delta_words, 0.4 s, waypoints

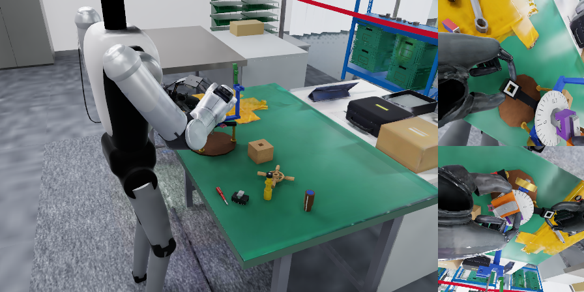R -55 598 1299, -45 87 22, 40 -2 91, 39, tips 74 130 69, 41 141 146, 26 99 68, 2 107 72, -20 113 68. L -96 666 1439, 51 35 -79, -84 0 -54, 30, tips 51 -124 90, 6 -132 148, -8 -97 68, -29 -99 69, -49 -97 67. Camera 768, 0 51 86, 100 0 0

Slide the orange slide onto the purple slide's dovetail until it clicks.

R right 1 away 3 tipaway 0 close 39t500500500i500499500m500500500r500500500 L left 1 near 1 tipaway 0 close 30i500501500l500500500
